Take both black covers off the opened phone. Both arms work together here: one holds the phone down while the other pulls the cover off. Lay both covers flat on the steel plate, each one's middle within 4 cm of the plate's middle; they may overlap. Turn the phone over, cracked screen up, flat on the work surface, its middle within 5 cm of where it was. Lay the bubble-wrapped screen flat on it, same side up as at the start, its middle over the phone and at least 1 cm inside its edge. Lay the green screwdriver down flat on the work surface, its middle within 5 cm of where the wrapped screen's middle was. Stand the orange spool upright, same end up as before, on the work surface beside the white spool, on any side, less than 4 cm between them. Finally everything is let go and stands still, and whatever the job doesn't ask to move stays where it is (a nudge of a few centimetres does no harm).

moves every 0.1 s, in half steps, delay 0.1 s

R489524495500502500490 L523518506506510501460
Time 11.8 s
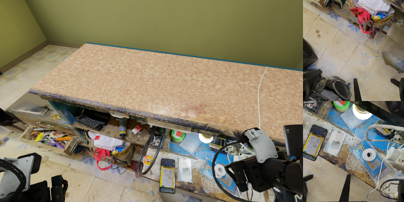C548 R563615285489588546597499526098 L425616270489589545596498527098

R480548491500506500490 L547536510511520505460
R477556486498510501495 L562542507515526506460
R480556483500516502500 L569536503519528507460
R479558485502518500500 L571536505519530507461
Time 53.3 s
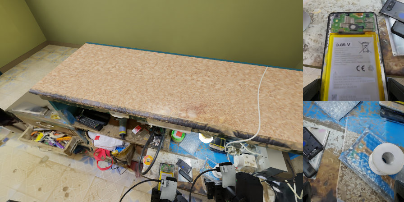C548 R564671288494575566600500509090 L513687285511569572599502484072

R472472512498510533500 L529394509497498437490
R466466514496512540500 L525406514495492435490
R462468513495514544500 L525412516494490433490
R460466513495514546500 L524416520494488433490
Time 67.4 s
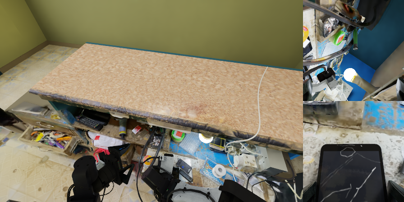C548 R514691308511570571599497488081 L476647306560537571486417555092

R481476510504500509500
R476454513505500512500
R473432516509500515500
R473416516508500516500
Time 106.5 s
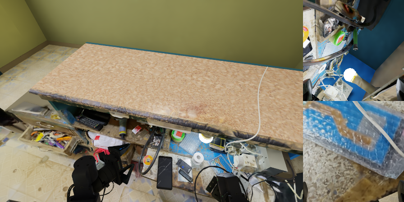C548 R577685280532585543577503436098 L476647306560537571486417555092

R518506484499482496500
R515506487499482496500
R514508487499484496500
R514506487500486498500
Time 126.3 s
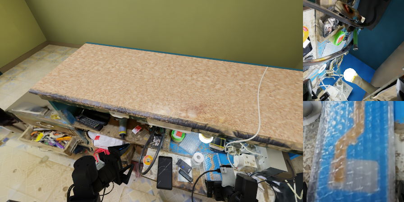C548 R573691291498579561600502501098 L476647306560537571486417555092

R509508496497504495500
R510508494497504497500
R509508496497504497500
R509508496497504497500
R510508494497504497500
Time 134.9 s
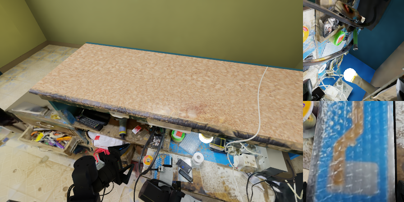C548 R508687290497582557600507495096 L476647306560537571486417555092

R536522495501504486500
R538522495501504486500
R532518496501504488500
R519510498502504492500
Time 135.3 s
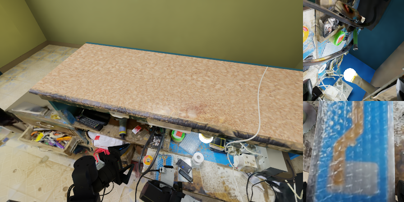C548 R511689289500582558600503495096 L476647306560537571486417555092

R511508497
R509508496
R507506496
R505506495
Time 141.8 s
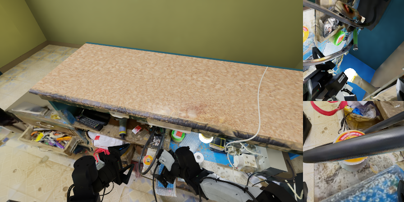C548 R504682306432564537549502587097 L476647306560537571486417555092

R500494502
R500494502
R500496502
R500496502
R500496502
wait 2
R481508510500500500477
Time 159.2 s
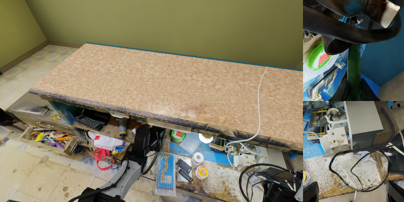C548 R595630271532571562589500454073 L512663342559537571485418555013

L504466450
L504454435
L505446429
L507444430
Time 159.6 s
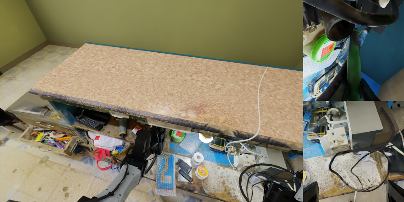C548 R595630271532571562589500454073 L513660336558538572485418556013

L504454450
L501464469
L497478481
L496484483
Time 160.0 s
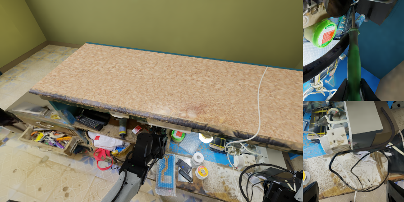C548 R595630271532571562589500454073 L514655331559538571485418556013

L498484483
L498482483
L499480487
L500484492
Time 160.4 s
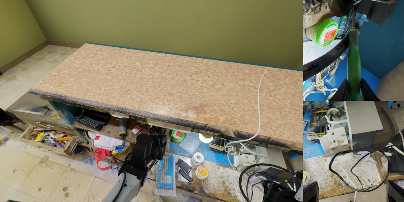C548 R595630271532571562589500454073 L514654329559538571485419556013

L501494496
hold
L500504498
hold
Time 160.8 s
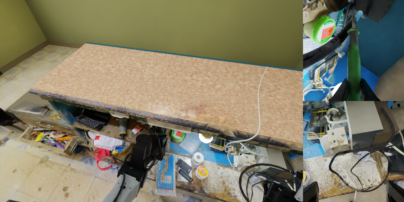C548 R595630271532571562589500454073 L514653328559537571485418555013

hold
L500500492507506514490
L500500482514512526490
L502496476522518536490
L502490476529522542490
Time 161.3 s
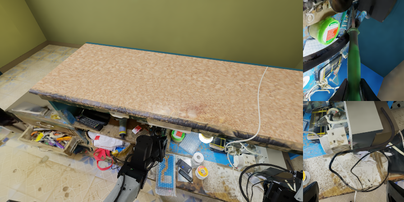C548 R595630271532571562589500454073 L514654326559540570491417555013

L502490476530522546490
L500494475532522547490
L499494477532522547490
L497496477531522549490
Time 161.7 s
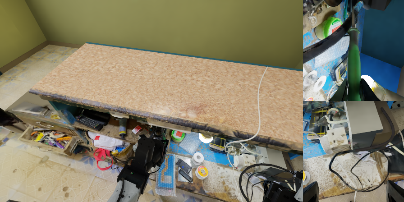C548 R595630271532571562589500454073 L515653322558544569514411544013

L497496479531522549490
L497494479531522549490
L497494479531522549490
L497496479531522549490
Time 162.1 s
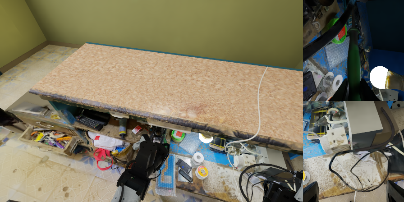C548 R595630271532571562589500454073 L515652317556548568538413530013

L497496479531522549490
L497498479531522549490
L503500478531524549490
L508502477529524548490
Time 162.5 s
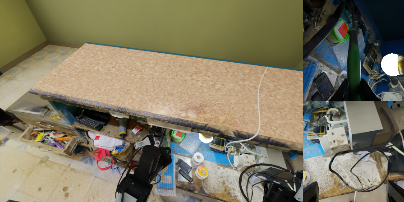C548 R595630271532571562589500454073 L515652313553550568557419515013

L518510476527526548490
L527514474527528548490
L540522473525530547490
L548528471523532547490
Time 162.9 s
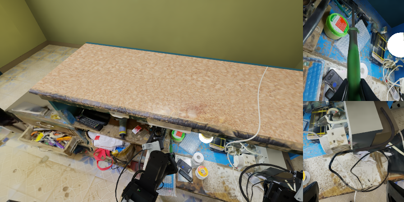C548 R595630271532571562589500454073 L520653307552553567575434494013

L556532473522532546490
L560540476522532546490
L562544480520530546490
L566540483520530544490
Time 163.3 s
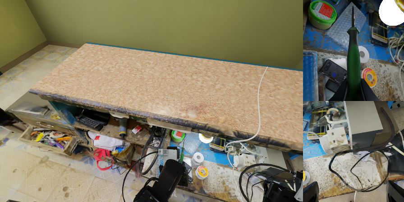C548 R595630271532571562589500454073 L530657299552558563584453473013

L569530488522532543490
L571526489525532541490
L572528491523530541490
L575534490521530540490
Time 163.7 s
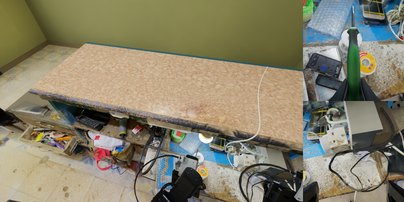C548 R595630271532571562589500454073 L541663293551563558585473455013

L558526500518522529490
L559528504517518525490
L566530506515516522490
L580538503515516522490
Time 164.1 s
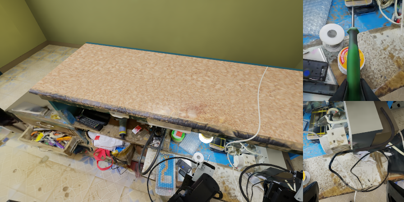C548 R595630271532571562589500454073 L551667290549566556581488443013

L557532504512512517490
L553536509509506513490
L560540515506502508490
L577550515506502508490
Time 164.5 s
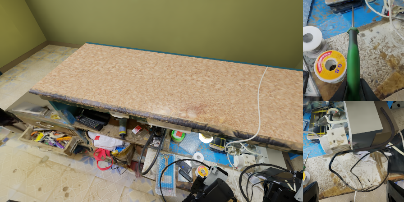C548 R595630271532571562589500454073 L559672288548568556578496437013

L557544510504502507490
L549546510
L546542515
L548546516
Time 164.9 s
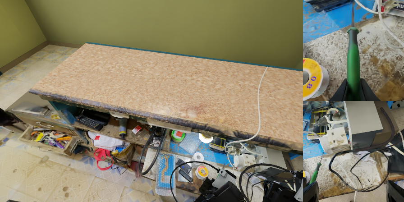C548 R595630271532571562589500454073 L569679288547569555576500435013

L534538512
L524536512
L519532515
L519534513500496500490
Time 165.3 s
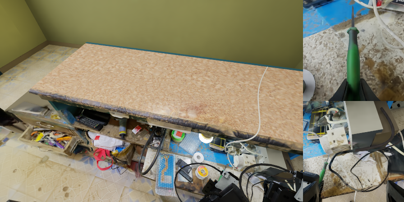C548 R595630271532571562589500454073 L573684288547569556576501435013

L516534510
L514530510
L512528511
L512532511
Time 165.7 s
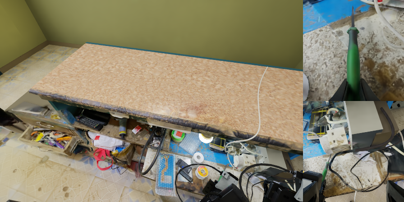C548 R595630271532571562589500454073 L574687288546569555576501435013

L512534511
L510536511
L508530510
L506526510
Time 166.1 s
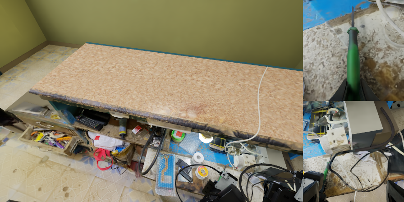C548 R595630271532571562589500454073 L574689288547569556576500436013

L506524508
L506524508
L506524508
L506518508
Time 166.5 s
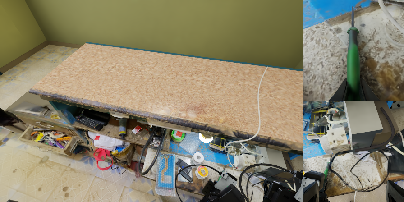C548 R595630271532571562589500454073 L574690288547569556577500436013

L503512505
L500512502
L498512500
L496512499
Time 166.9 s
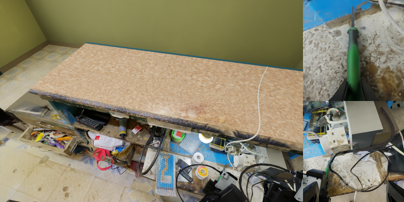C548 R595630271532571562589500454073 L576690289546568557577501436013

L497512497
L497510497
L497510497
L497510497
L497510497
L497510497
L497510497
L497510497
L497508497
L496510499
L496508499
L496508499
L496508499
L496508499
L496508499
L498494500502500499528
L501480502503500497528
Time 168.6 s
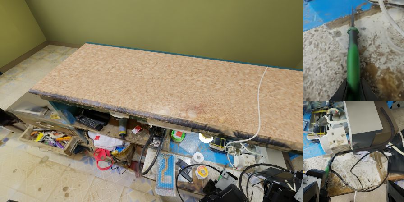C548 R595630271533571562589500454073 L576690289546568557577501436013

L500458502503500497518
L500436502
L499424504503500495500
L501408504506500493500
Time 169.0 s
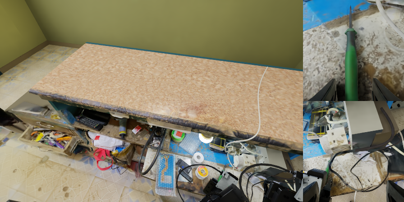C548 R595630271533571562589500454073 L576690289546569556577501436040

L487386486506500491500
L475360469507500489500
L477360468510500486500
L492366475513500482500
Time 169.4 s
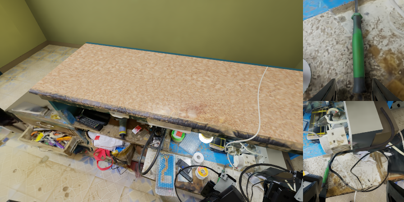C548 R595630271533571562589500454073 L571687285542573554577503436040

L496390483512500484500
L491414487509498490500
L490418489509498490500
L494410492511498488500
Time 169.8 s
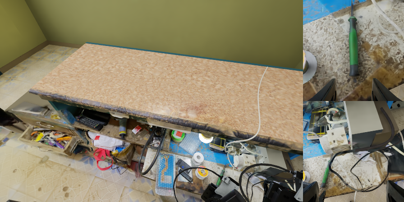C548 R595630271533571562589500454073 L569682282543573553576502435040

L496404493512498486500
L496404493512498486500
L499410498512498486500
L500414500512498486500
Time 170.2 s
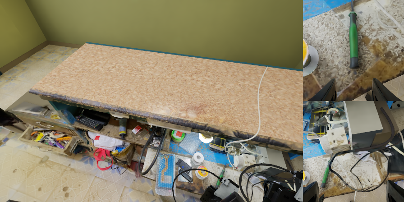C548 R595630271533571562589500454073 L567681279542574553576502435040

L503416503512498486500
L503416503512498486500
L503416503512498486500
L505414503512498484500
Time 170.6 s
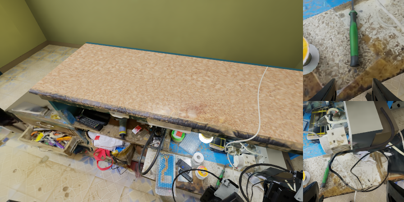C548 R595630271533571562589500454073 L567681279542574553576503435040

L505420503512498486500
L503440503509498490500
L501464502506498493500
L501486502
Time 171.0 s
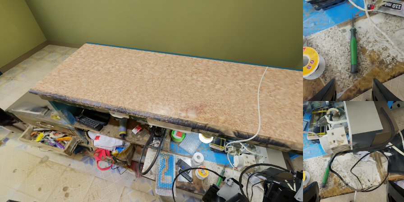C548 R595630271533571562589500454073 L567672279545569556577502436040

hold
hold
hold
hold
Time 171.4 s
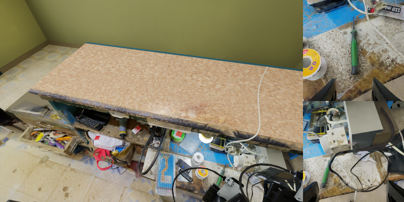C548 R595630271533571562589500454073 L567671280545569557577502437040

hold
hold
hold
hold
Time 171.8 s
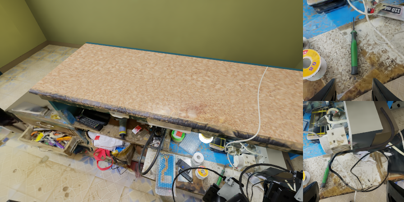C548 R595630271533571562589500454073 L567671280545568557577502437040

hold
hold
hold
hold
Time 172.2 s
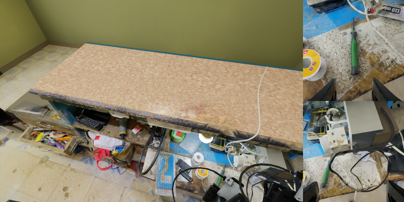C548 R595630271533571562589500454073 L568671280545568557577502437040

hold
hold
hold
hold
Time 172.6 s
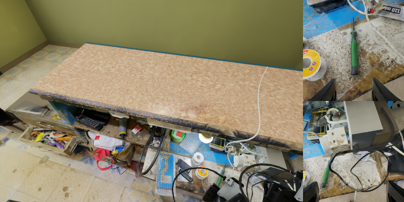C548 R595630271533571562589500454073 L568671280545568557577502437040

done
